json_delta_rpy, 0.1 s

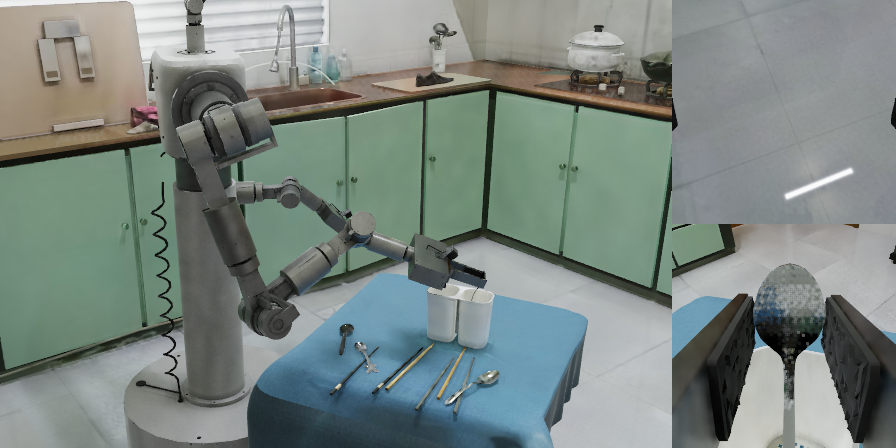R 586 -393 171, 88 -34 -33, -39 -92 -8, 28. L 565 427 -18, 75 2 -66, -1 -100 -4, 94. Base. Camera -250 -1910 930, 28 90 -34, 95 -30 0

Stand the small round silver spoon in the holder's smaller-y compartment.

{"right": {"position": {"x": -0.4, "y": 0.0, "z": -5.3}, "grip": 0.00}}
